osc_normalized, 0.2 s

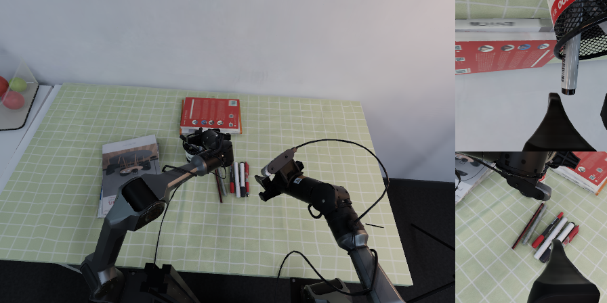R 271 -126 255, 56 53 -64, 71 -70 4, 40. L 474 76 149, 73 39 -56, -34 92 20, 35. Camera -98 -43 910, 55 3 -83, 8 -100 2

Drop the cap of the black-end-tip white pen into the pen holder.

[0.000, 0.000, 0.000, 0.000, 0.000, 0.000, 0.21, -0.005, -0.006, -0.006, -0.003, -0.002, -0.007, 0.28]
